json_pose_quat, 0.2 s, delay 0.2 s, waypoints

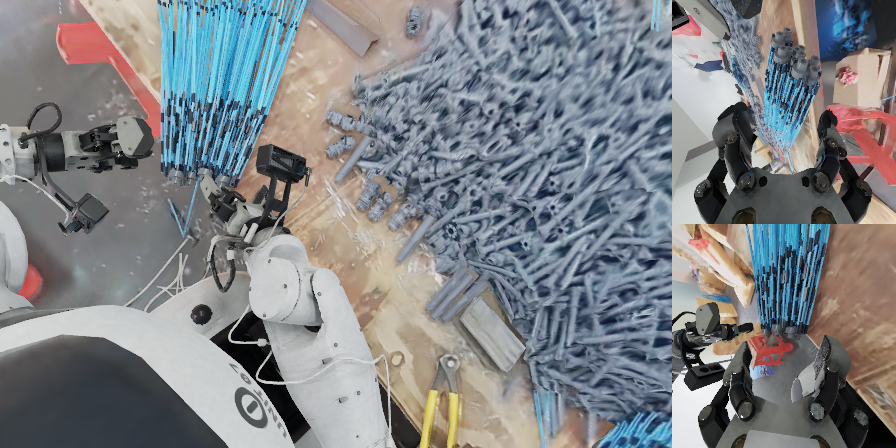R 218 267 85, 8 83 -55, 48 -51 -71, 91. L 146 401 94, 77 -37 -53, -47 23 -85, 88. Camera 224 15 906, 10 13 -99, 78 -63 0
{"right": {"position": [0.218, 0.267, 0.085], "rotation": [0.450, -0.856, -0.202, -0.152], "gripper": 0.091}, "left": {"position": [0.146, 0.401, 0.094], "rotation": [0.260, -0.465, 0.740, -0.410], "gripper": 0.088}}

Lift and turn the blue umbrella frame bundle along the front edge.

{"right": {"position": [0.221, 0.295, 0.060], "rotation": [0.450, -0.856, -0.202, -0.155], "gripper": 0.090}, "left": {"position": [0.171, 0.396, 0.063], "rotation": [0.211, -0.376, 0.789, -0.437], "gripper": 0.087}}
